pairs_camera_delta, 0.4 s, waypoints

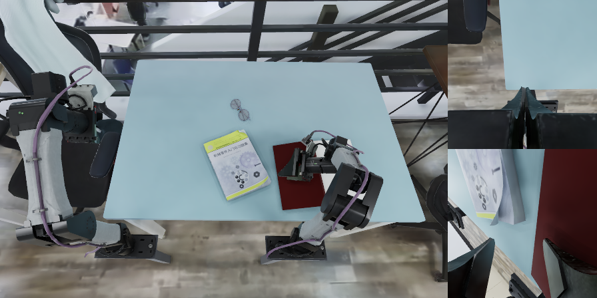R 235 97 959, -73 5 68, 66 28 69, 60. L -379 -31 749, 2 1 100, 100 2 -2, 0. Camera 957, 1 -46 -89

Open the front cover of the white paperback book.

R: position x=-9 y=+3 z=+3 rotation rx=-0.3 ry=+0.0 rz=+0.3 grip=-40
